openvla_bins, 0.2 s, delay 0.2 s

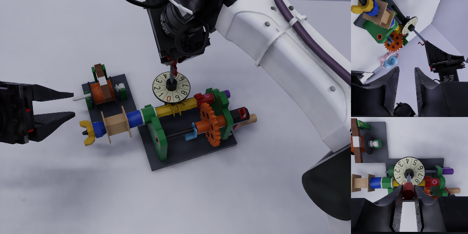R -5 -109 626, -20 -1 98, 94 -27 19, 15. L -172 -18 539, 45 -21 87, 0 -97 -24, 24. Camera 706, 5 -47 -88

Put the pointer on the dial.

128 129 130 128 128 128 0 128 128 128 128 128 128 68
